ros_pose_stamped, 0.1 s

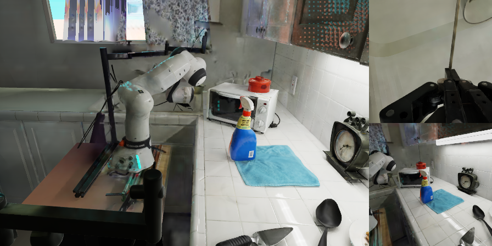R 138 768 191, -23 71 -67, -93 5 37, 3. Camera 254 -977 741, -3 92 -39, 100 3 0
pose: {position: {x: 0.1383, y: 0.7683, z: 0.1912}, orientation: {x: -0.577, y: 0.708, z: 0.379, w: 0.147}}
gripper: {position: 0.0027}

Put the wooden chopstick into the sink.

pose: {position: {x: 0.1279, y: 0.7896, z: 0.1563}, orientation: {x: -0.615, y: 0.698, z: 0.343, w: 0.128}}
gripper: {position: 0.0000}
